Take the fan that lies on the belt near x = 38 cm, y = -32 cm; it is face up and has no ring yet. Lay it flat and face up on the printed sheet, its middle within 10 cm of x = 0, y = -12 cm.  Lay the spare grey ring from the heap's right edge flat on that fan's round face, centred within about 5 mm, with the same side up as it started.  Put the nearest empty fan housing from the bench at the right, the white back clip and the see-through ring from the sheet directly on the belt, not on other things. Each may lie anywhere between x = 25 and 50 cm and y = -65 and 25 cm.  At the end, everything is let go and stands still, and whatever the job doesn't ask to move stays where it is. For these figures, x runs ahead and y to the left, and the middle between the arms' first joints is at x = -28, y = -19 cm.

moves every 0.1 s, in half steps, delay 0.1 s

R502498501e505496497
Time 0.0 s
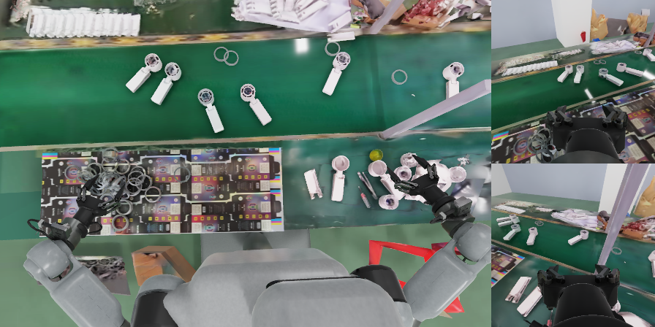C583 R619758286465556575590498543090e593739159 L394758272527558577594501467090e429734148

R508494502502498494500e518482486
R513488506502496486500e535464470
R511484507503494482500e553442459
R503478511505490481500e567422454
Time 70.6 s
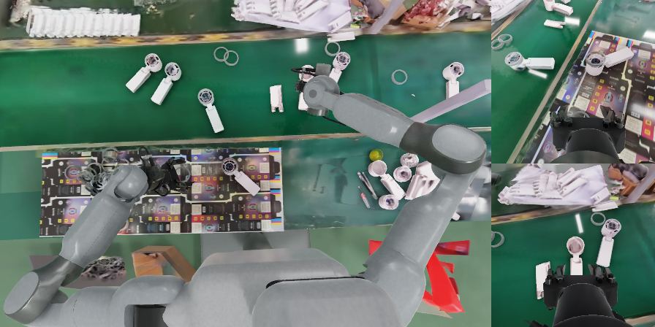C583 R555789358505590543599500489059e613678276 L448799281546586521541500409080e377703191

L484510498500494500500
L487512496500496500500
L488510499500494500500e495486503
L488508497e495486503
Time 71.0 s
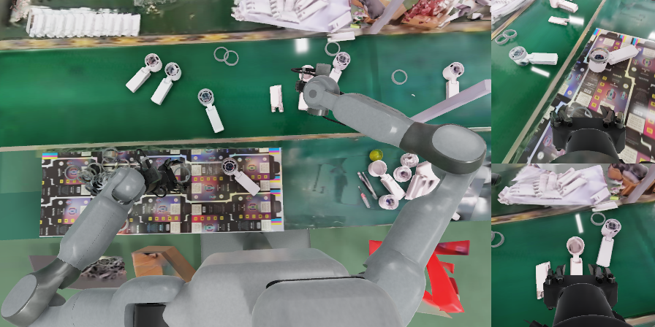C583 R555789358505590543599500489059e613678276 L445800280546586523545500411080e377701190

L488508497498496501500
L490508497
L490508499500496500500
L492508498
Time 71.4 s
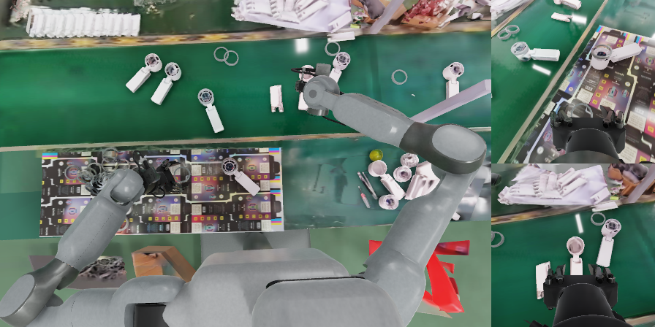C583 R555789358505590543599500489059e613678276 L443801280545586524547500412080e376700190

L490508497500496500500
L490508499
L490508499500496500500
L490508499500494500500
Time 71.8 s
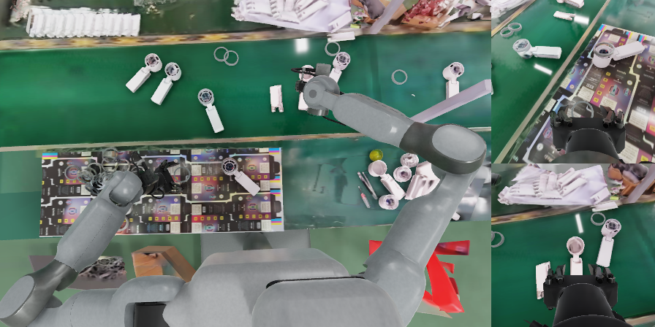C583 R555789358505590543599500489059e613678276 L442803280544586525549500413080e376699189

L490506497
L490506497498496499500e496488505
L492506500e496490507
L496504499
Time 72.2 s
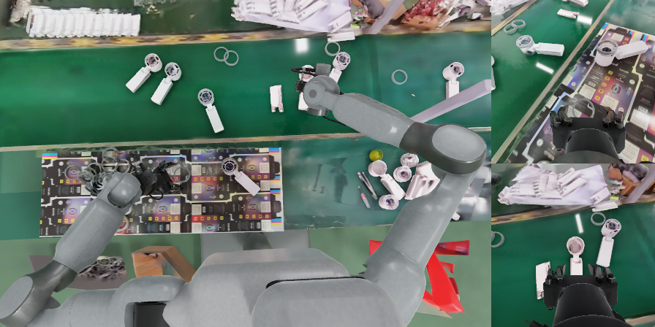C583 R555789358505590543599500489059e613678276 L440804280544586526552500414080e375698189

hold
hold
hold
L500510500
L500520500
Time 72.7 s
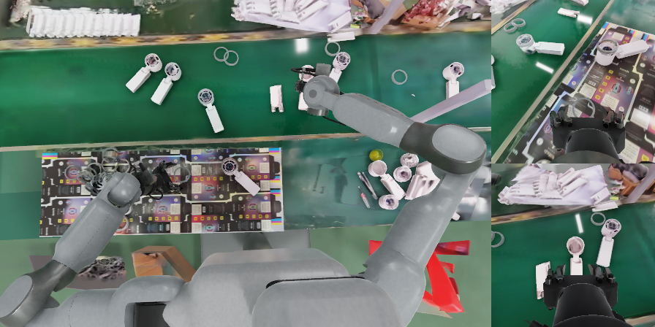C583 R555789358505590543599500489059e613678276 L440804280544586526552500415080e375698190

L501524498
L501520498
L500516500
L500514500
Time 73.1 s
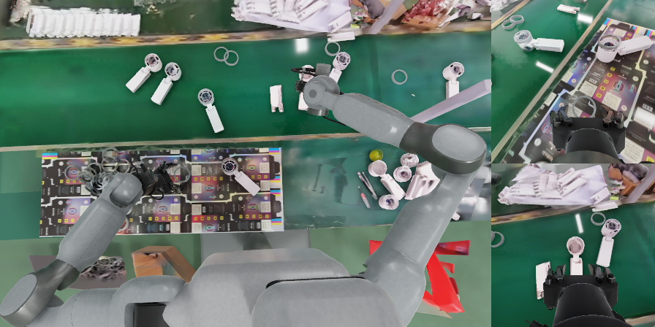C583 R555789358505590543599500489059e613678276 L440808280543586526552500415080e376701190

L501508498500500500494
L501502498500500500494
L502500499500500500487
L502500499500500500487
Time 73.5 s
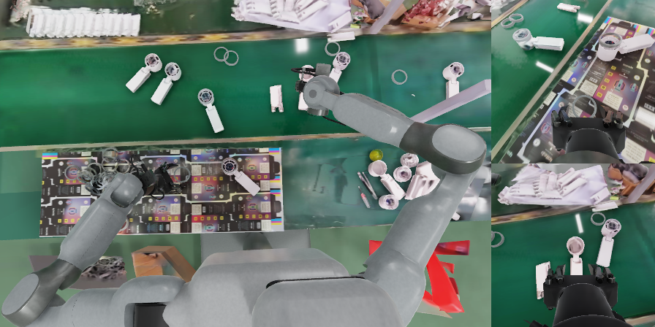C583 R555789358505590543599500489059e613678276 L440809280543586526552500415074e377702190

L501502498500500500487
L501502498500500500487
L501502498500500500487
L501502498500500500487
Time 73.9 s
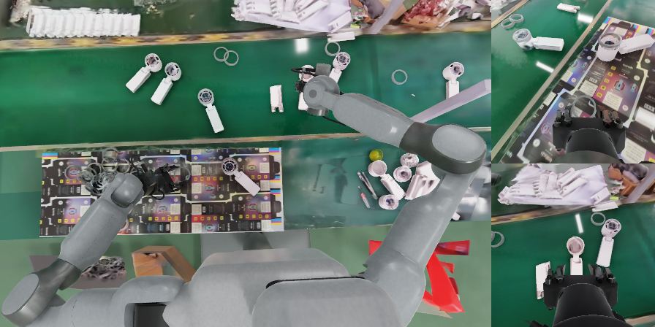C583 R555789358505590543599500489059e613678276 L440809280543586527552500415058e377702190

L501500498500500500487
L501500498500500500494
L501500498498500499494
L500492500498500499494
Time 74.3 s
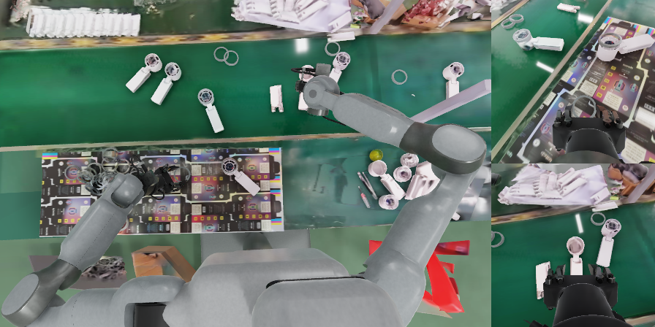C583 R555789358505590543599500489059e613678276 L440809280543586527552500415057e377701190

L500482500500500500504
L499466502
L500456500
L500454500
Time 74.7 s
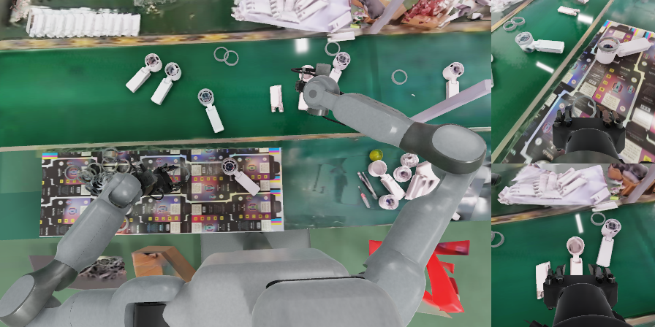C583 R555789358505590543599500489059e613678276 L440805280543586526552500415057e375698190

L502458501
L502476499
L502492501
hold
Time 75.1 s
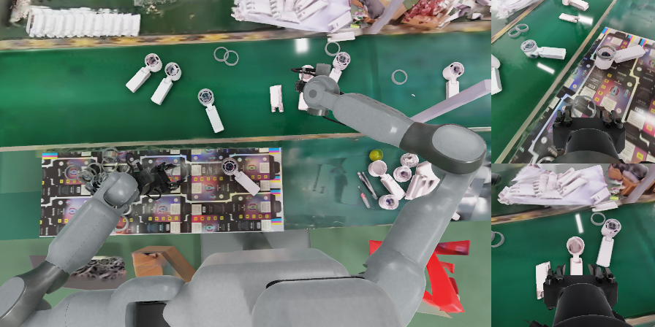C583 R555789358505590543599500489059e613678276 L440798280543586527552500415057e373692190

hold
L499500510
L498500522498502499500
L498500531
L497500534500502500500
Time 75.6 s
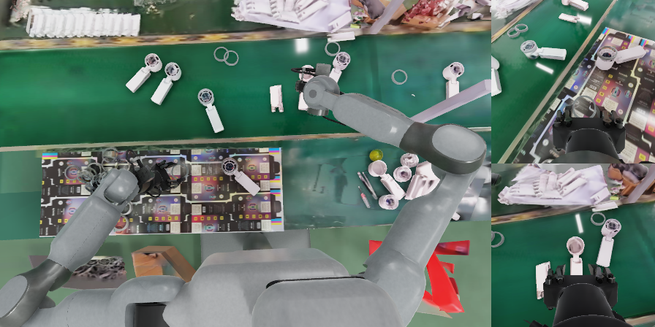C583 R555789358505590543599500489059e613678276 L440798282544586526551500414057e374695191

L498500531
L497500520
L497500520
L497500524500502500500
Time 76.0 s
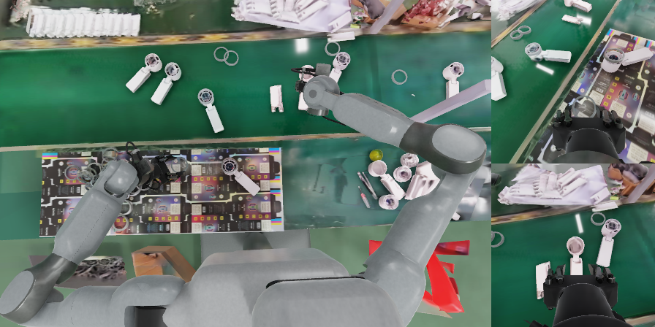C583 R555789358505590543599500489059e613678276 L440798287544586526550500414057e376700193

L498500531
L498500531500502500500
L498500529
L498500531500502500500
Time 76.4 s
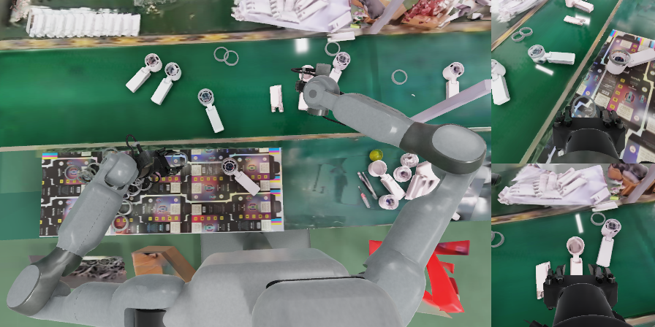C583 R555789358505590543599500489059e613678276 L439798293544586525549500413057e378705196

L496500530
L498500522
L498500522500502500500
L499502525e503506526
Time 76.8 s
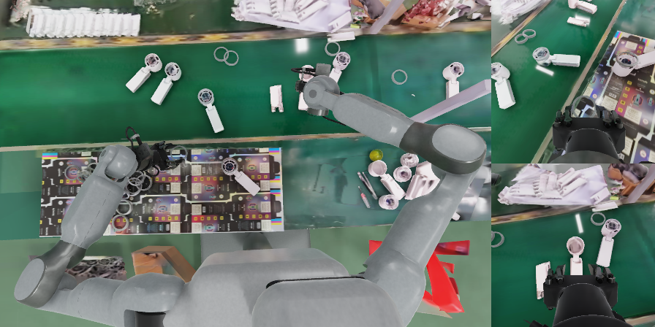C583 R555789358505590543599500489059e613678276 L439798298545586524548500412057e379708200

L498500531500502500500e505508528
L496500530
L498500531500502500500
L498500531
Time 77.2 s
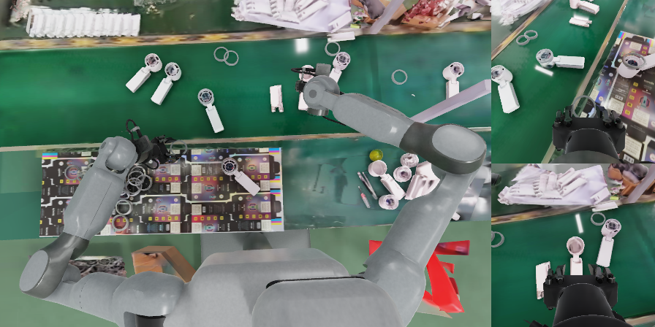C583 R555789358505590543599500489059e613678276 L438798304545586523547500411057e381710205

L498500531500504500500
L498500522
L497500524
L499500527
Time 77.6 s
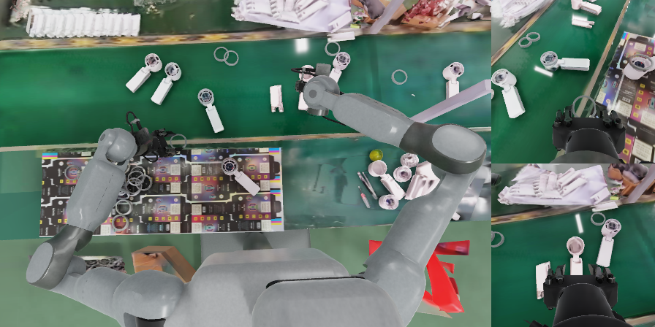C583 R555789358505590543599500489059e613678276 L438798309545586523545500411057e382713210

L500500529500502500500
L498500529
L498500531500502500500
L498500531
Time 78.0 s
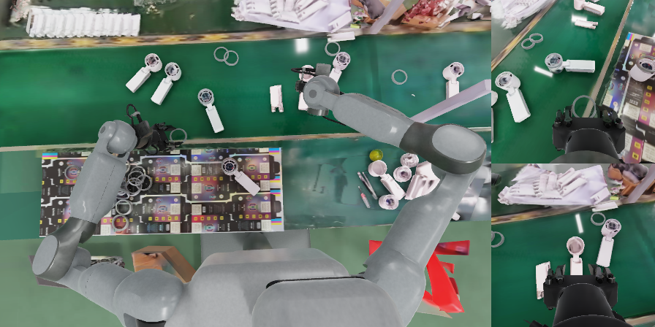C583 R555789358505590543599500489059e613678276 L438798315545586522544500410057e385715214

L498500531500502500500
L498500522
L498500522500502500500
L497502526
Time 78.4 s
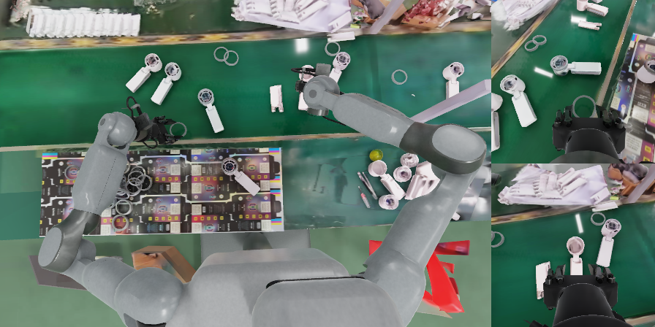C583 R555789358505590543599500489059e613678276 L438798320545586522543500410057e387717219

L498500531498504499500
L498500531
L497500532
L496502528500502500500
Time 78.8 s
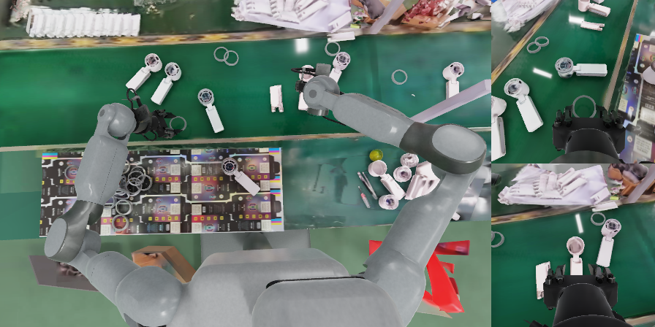C583 R555789358505590543599500489059e613678276 L437798326546587520541500409057e389718225

L496502528
L496502522
L499506520
L498510522500502500500
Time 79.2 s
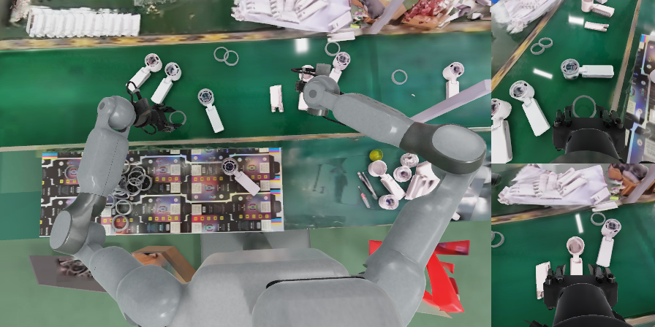C583 R555789358505590543599500489059e613678276 L437798331546586520540500408057e392718230

L499512525
L497514526500502500500
L497514524
L499512520
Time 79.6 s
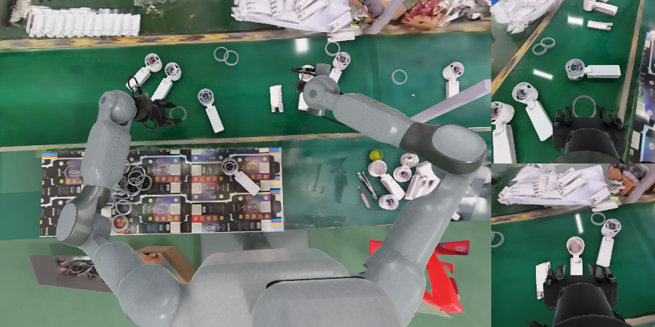C583 R555789358505590543599500489059e613678276 L437801336546586520539500408057e395719235

L498508516
L499510512
L497514510
L498514508
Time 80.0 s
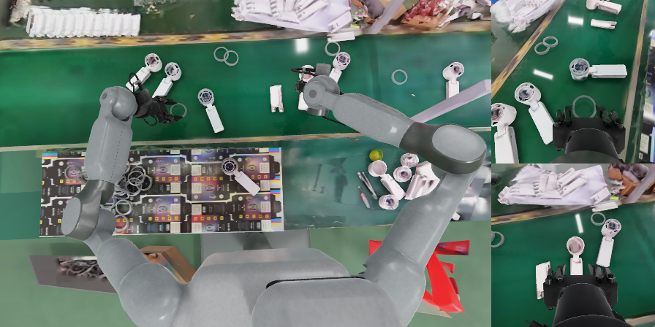C583 R555789358505590543599500489059e613678276 L437803339547586520539500408057e398720238

L498512508
L500512508
L500512506
L498510506
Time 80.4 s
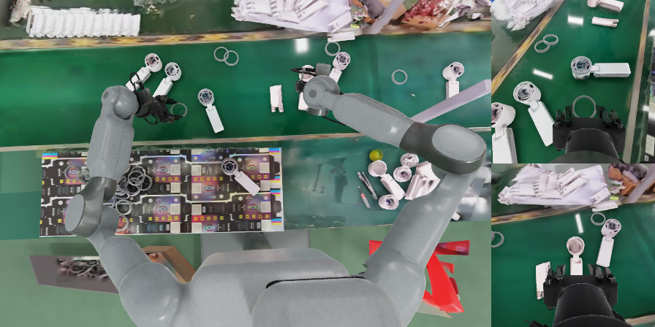C583 R555789358505590543599500489059e613678276 L437805341547586519539500408057e399720240

L498508506
L498508506
L501506504
L501506504
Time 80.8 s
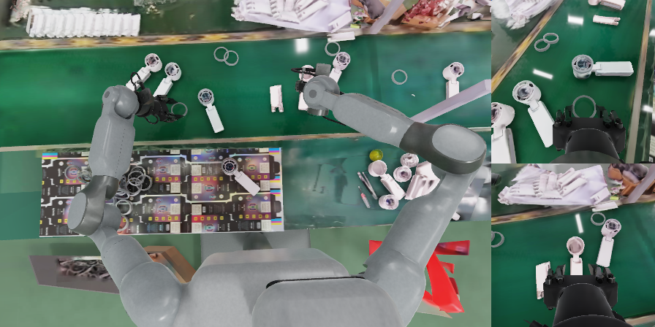C583 R555789358505590543599500489059e613678276 L436807341547586519539500408057e401721241

L501508504
L499510504
L499510504
L499510504
